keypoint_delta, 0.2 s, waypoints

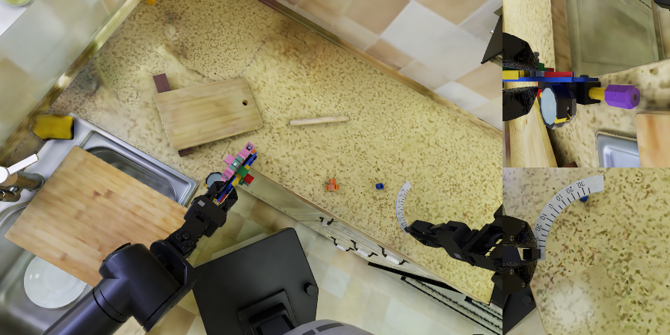R 587 710 -37, -7 99 13, 62 15 -77, 14. L 38 709 82, 42 71 56, -80 0 60, 19. Camera 799, 14 97 19, 99 -14 0

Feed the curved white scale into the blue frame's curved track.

R497494505503499499486497520 L501503502504500498496500503
